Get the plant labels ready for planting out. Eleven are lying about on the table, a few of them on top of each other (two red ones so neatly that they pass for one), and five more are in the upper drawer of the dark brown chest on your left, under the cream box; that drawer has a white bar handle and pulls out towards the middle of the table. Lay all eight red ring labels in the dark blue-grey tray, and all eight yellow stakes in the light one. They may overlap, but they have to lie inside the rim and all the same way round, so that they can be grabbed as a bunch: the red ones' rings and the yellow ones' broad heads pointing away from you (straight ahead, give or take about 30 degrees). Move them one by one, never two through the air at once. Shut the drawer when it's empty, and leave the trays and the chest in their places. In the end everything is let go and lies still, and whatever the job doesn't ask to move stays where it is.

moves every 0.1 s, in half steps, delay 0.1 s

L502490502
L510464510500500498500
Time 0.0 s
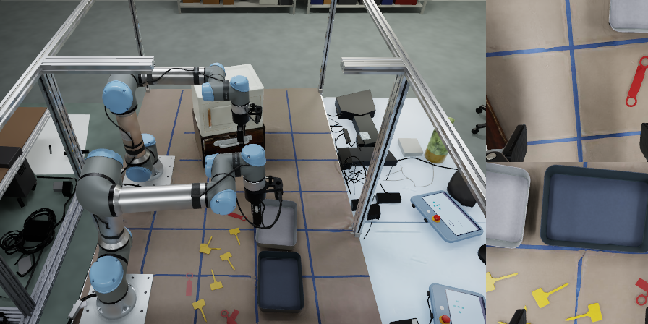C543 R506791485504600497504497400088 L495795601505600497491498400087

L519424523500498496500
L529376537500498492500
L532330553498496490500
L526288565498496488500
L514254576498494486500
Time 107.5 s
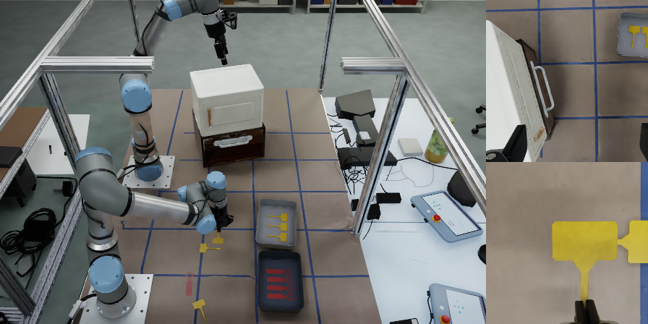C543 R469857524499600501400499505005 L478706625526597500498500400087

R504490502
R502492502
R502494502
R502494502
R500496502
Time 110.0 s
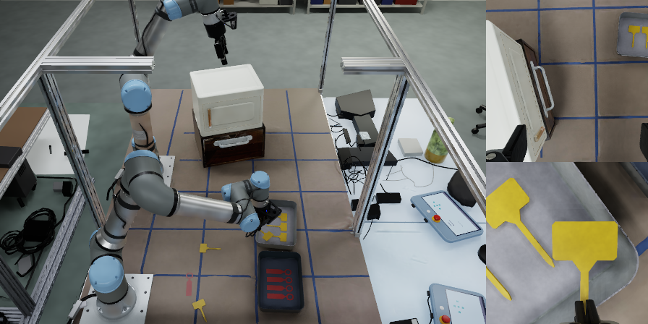C543 R514862528499600501433500426005 L478706625526597500498500400087

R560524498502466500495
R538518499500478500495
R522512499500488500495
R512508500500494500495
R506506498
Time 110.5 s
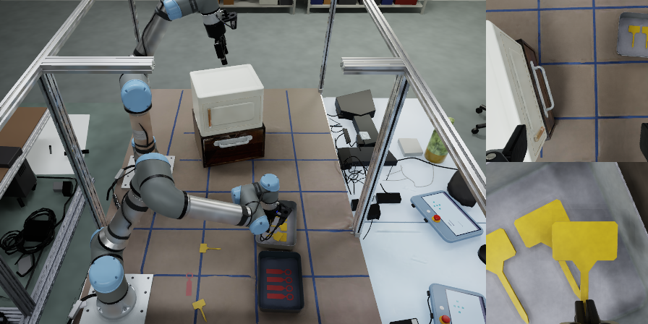C543 R523865529500600501447501415005 L478706625526597500498500400087

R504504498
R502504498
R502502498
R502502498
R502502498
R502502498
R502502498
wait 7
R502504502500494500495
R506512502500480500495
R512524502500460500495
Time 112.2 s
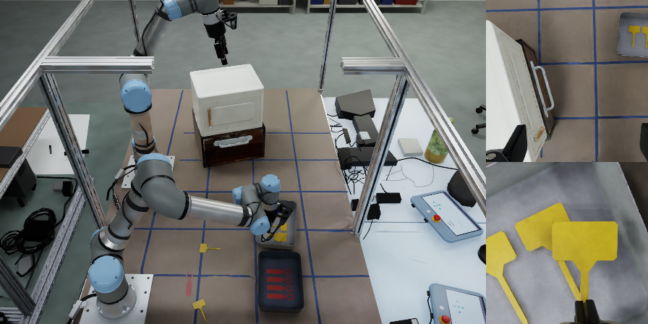C543 R523865528499600501448501414005 L478706625526597500498500400087

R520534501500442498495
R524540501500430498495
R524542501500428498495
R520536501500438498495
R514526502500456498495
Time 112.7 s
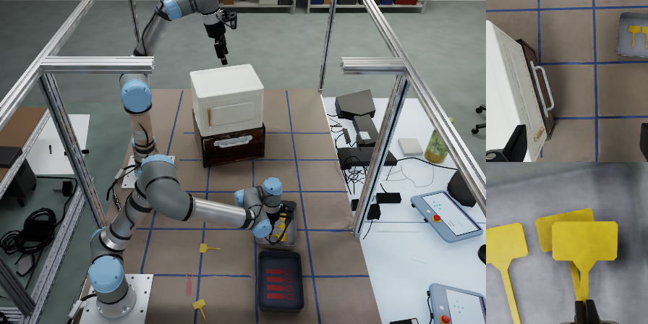C543 R526870528500600501474501403005 L478706625526597500498500400087

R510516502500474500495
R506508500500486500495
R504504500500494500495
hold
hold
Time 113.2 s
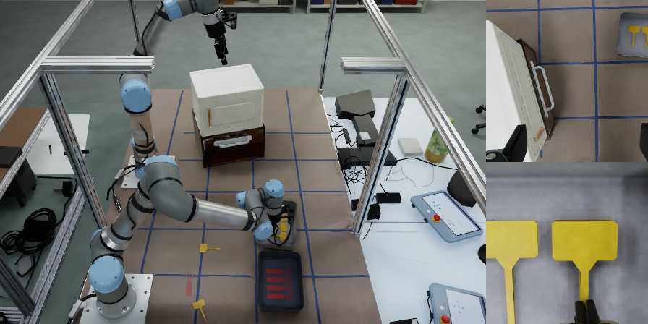C543 R527873529500600501489501401005 L478706625526597500498500400087

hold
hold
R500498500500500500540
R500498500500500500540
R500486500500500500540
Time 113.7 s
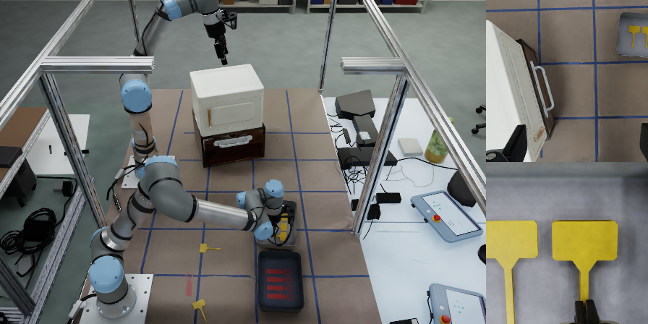C543 R527873529500600501489501401005 L478706625526597500498500400087

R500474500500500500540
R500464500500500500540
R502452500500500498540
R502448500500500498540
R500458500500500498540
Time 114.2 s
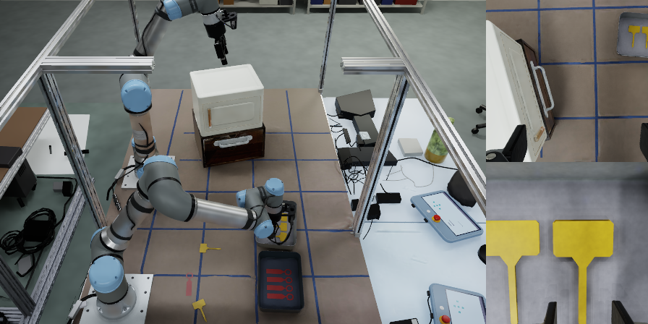C543 R527870529499600501489501401051 L478706625526597500498500400087

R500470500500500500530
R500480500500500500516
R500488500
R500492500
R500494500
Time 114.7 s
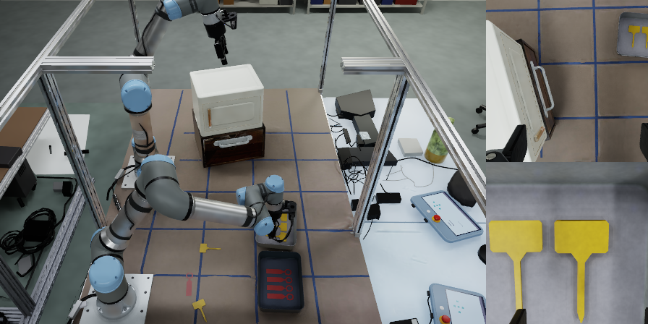C543 R527866528500600501489501401088 L478706625526597500498500400087

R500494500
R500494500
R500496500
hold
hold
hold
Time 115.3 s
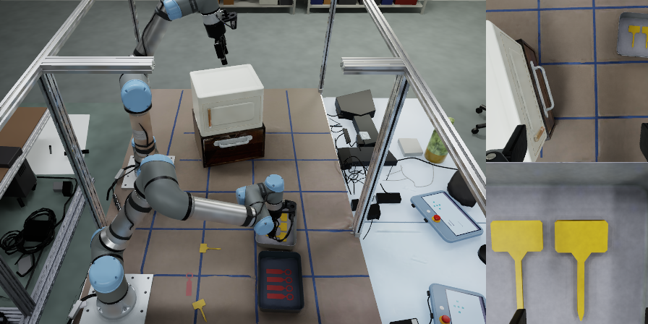C543 R527865528500600501489501401088 L478706625526597500498500400087

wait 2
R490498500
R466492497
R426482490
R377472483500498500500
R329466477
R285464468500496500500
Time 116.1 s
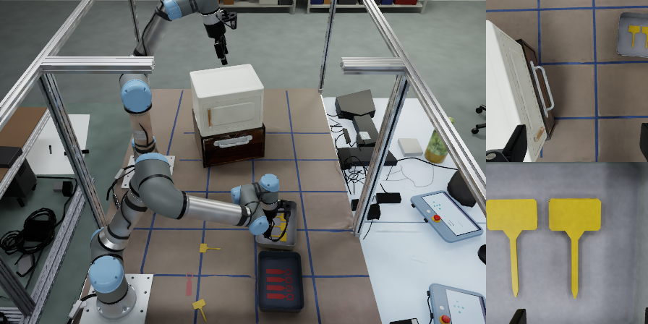C543 R520863527500600501489501401088 L478706625526597500498500400087

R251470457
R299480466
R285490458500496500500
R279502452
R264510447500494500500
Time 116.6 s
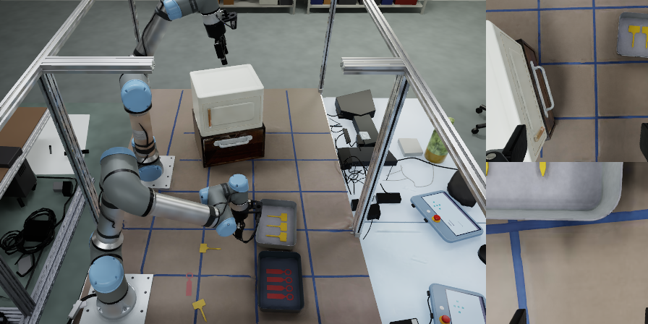C543 R488859522500600501491501400088 L478706625526597500498500400087

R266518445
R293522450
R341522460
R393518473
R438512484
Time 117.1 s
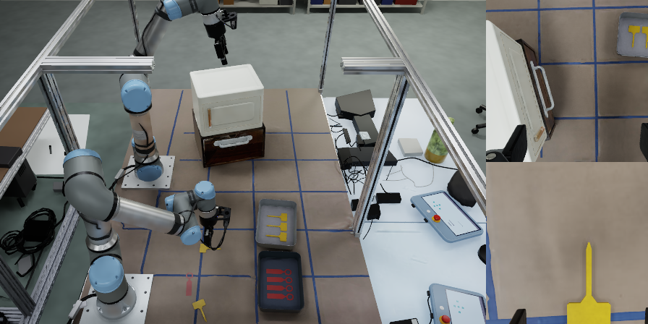C543 R457860515500600501493501400088 L478706625526597500498500400087

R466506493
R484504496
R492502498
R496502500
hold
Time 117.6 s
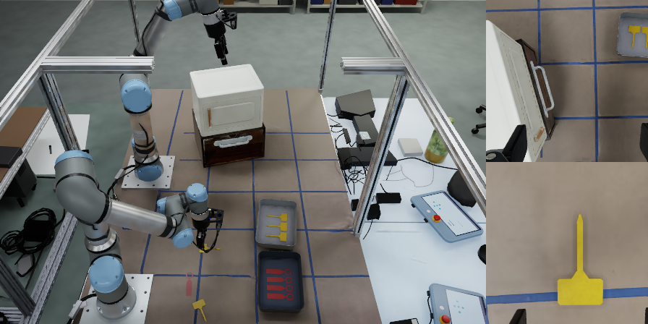C543 R451861513500600501493501400088 L478706625526597500498500400087

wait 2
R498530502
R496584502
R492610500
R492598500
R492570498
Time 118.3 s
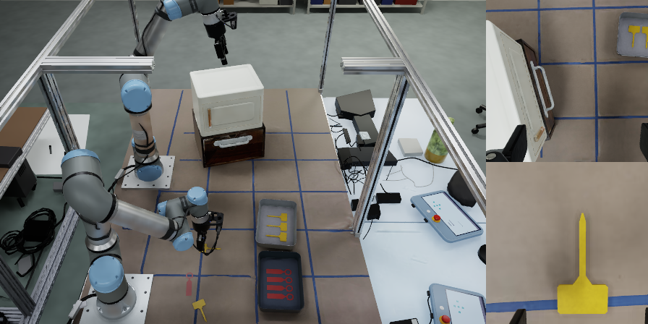C543 R451868513500600501493501400088 L478706625526597500498500400087

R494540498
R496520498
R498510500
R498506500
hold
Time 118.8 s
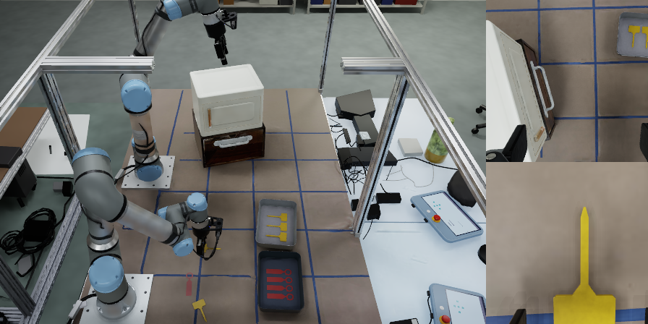C543 R450875513500600501493501400088 L478706625526597500498500400087

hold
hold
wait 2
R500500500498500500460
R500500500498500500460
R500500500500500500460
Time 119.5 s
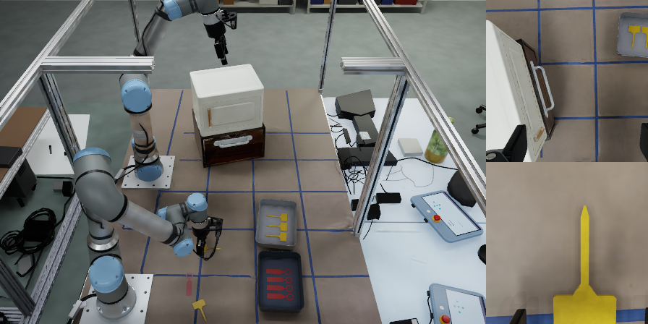C543 R450876513500600501493501400087 L478706625526597500498500400087

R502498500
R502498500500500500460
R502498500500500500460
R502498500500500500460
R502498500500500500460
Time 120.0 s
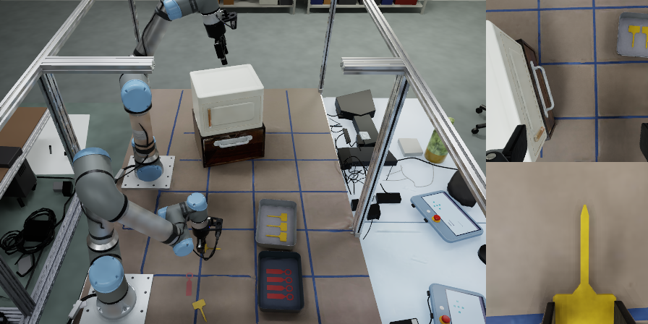C543 R450876513500600500493500400047 L478706625526597500498500400087

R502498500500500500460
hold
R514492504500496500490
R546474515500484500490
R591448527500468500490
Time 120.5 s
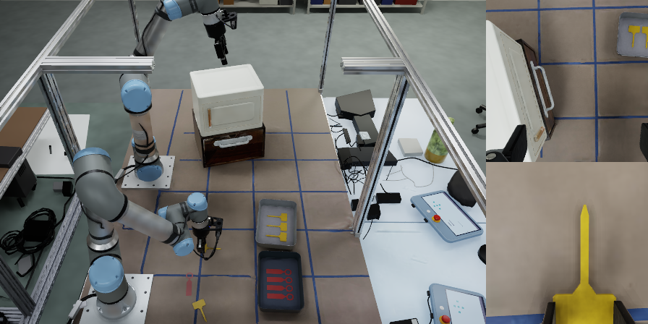C543 R451875513500600500494500400047 L478706625526597500498500400087

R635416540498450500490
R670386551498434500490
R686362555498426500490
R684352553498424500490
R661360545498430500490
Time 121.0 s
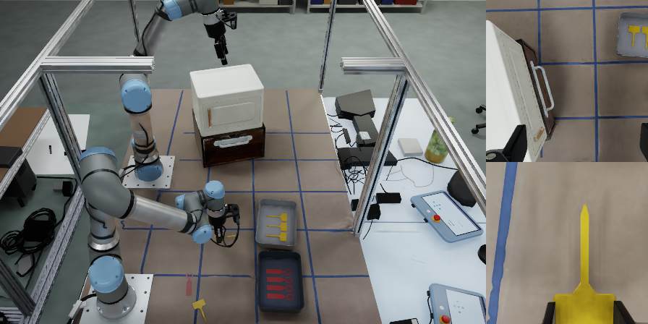C543 R470862520500600500520500402047 L478706625526597500498500400087

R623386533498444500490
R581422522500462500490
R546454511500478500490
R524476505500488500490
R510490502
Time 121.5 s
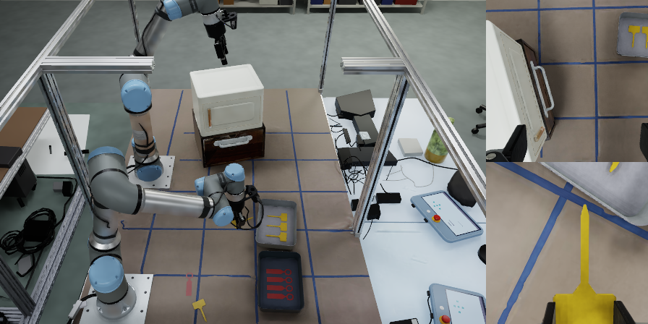C543 R488846524500600499545499411047 L478706625526597500498500400087

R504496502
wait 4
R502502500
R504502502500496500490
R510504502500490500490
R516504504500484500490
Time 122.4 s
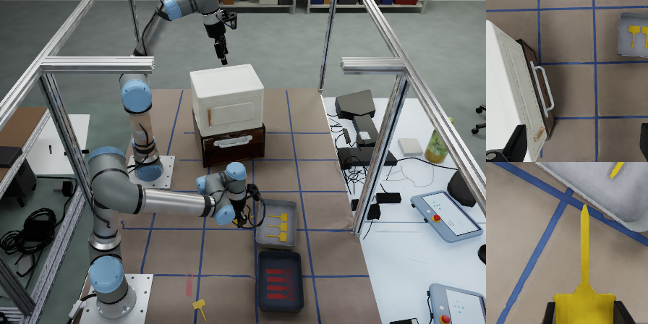C543 R489845525500600499547499412047 L478706625526597500498500400087

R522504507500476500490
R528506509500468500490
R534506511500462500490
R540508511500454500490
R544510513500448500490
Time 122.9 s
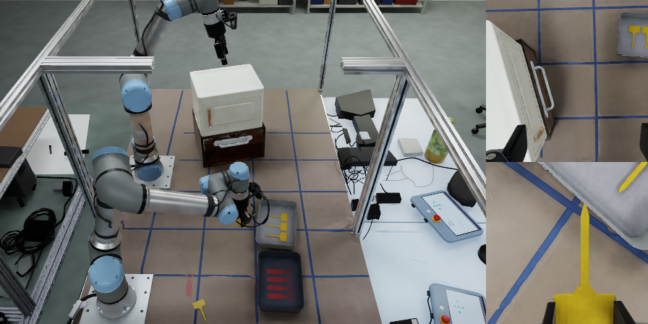C543 R492846526500600499559499419047 L478706625526597500498500400087

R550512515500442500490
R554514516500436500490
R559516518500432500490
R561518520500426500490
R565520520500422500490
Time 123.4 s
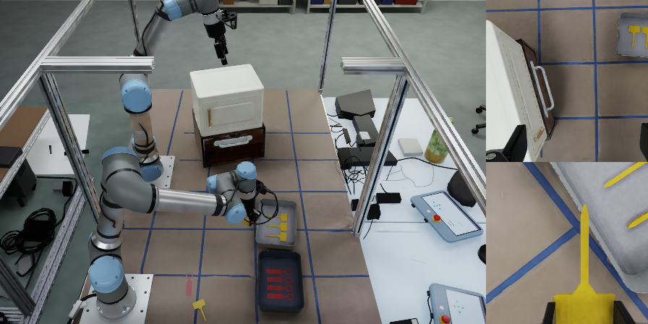C543 R500848528501600499580499441047 L478706625526597500498500400087

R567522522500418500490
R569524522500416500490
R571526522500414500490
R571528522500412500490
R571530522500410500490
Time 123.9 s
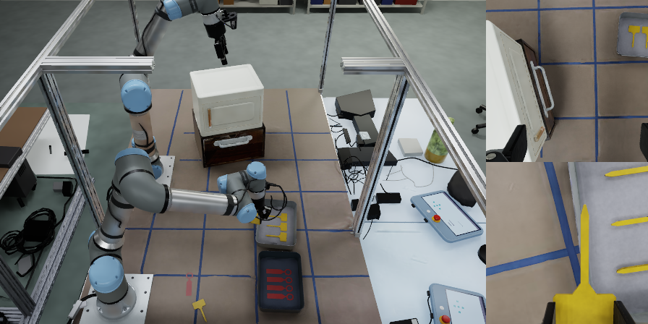C543 R510851531501600499598499479047 L478706625526597500498500400087

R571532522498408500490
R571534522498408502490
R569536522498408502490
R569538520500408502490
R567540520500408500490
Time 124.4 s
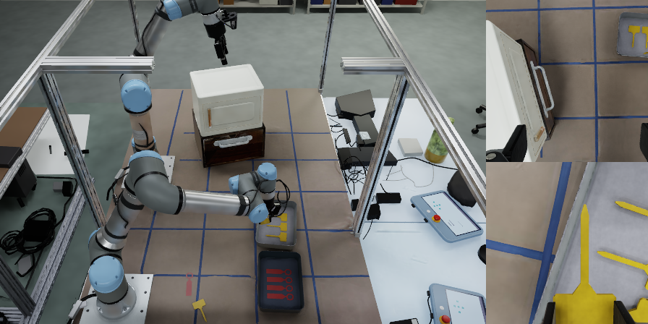C543 R520856535501600499596499527047 L478706625526597500498500400087

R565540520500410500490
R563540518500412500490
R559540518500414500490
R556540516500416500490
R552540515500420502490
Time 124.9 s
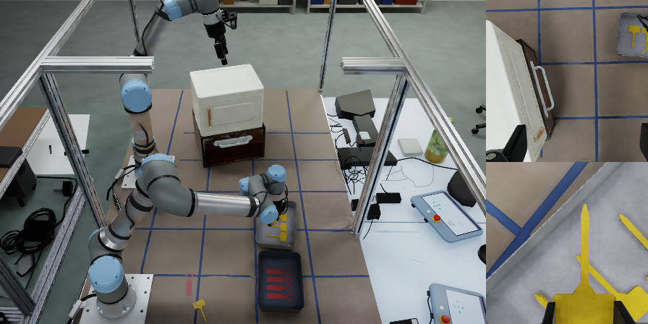C543 R530862538501600500574500567047 L478706625526597500498500400087

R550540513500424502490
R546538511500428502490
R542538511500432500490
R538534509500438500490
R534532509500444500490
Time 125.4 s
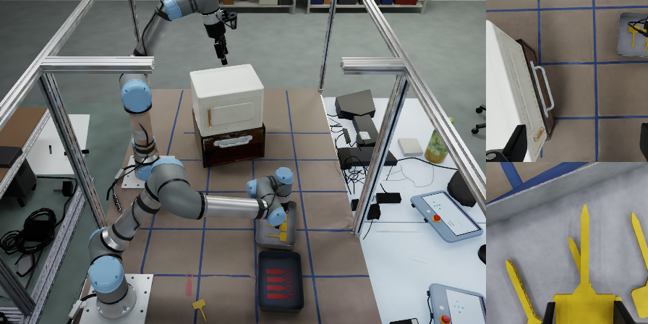C543 R537868540500600500542500591047 L478706625526597500498500400087

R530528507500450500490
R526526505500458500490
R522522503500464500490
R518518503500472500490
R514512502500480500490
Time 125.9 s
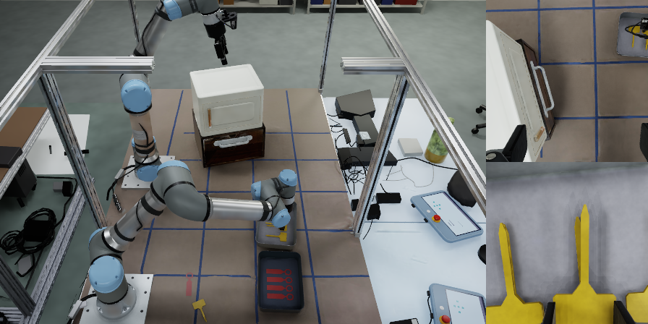C543 R541872542500600500518500598047 L478706625526597500498500400087

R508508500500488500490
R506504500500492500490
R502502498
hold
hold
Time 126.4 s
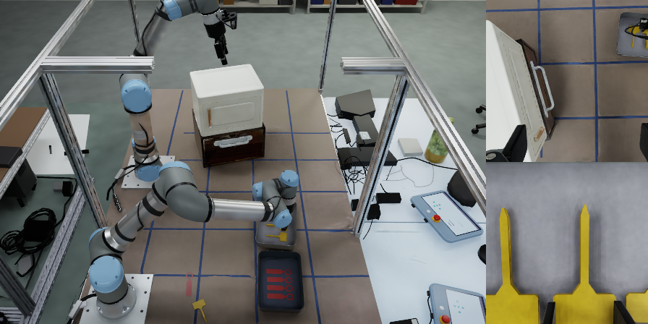C543 R543873542500600500511499599047 L478706625526597500498500400087

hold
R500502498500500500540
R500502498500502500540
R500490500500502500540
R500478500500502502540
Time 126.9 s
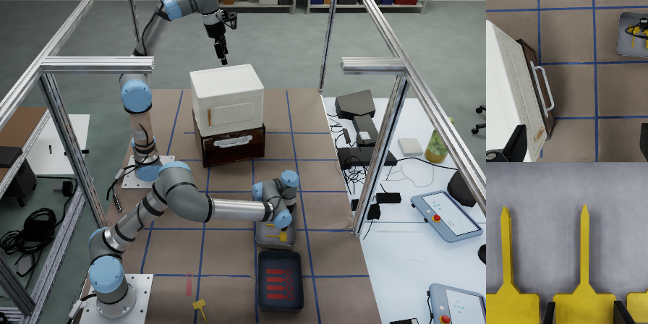C543 R543873542500600500510499599051 L478706625526597500498500400087

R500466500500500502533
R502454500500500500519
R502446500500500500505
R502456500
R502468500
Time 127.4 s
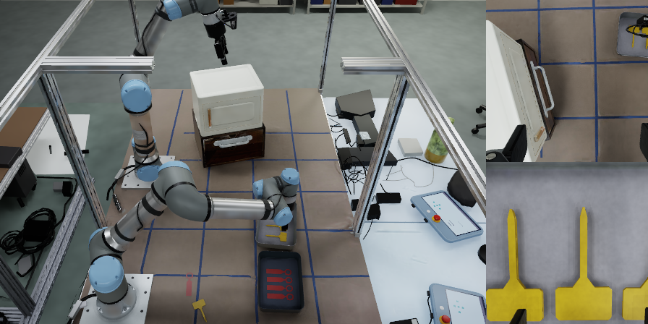C543 R542869542499600500511500599087 L478706625526597500498500400087

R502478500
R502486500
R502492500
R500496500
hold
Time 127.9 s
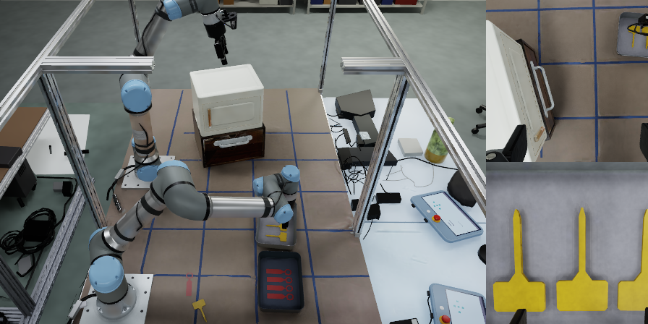C543 R543866542499600500511500599087 L478706625526597500498500400087

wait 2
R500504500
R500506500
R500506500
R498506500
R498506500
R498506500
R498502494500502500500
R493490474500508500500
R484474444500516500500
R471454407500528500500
